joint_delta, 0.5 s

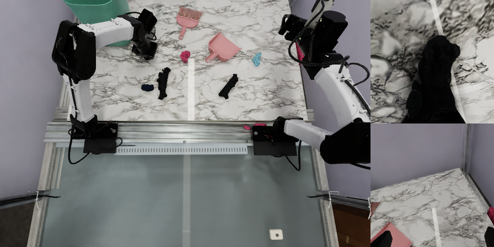R joints 2 62 45 -4 3 14, 374 -401 252, 93 -2 -36, -11 -97 -22, 94. L joints -31 122 87 -44 -2 -15, 383 182 15, 19 -6 -98, -27 -96 0, 35. Camera -150 2 812, 23 0 -97, 1 -100 1

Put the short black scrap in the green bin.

L501452595356500501496
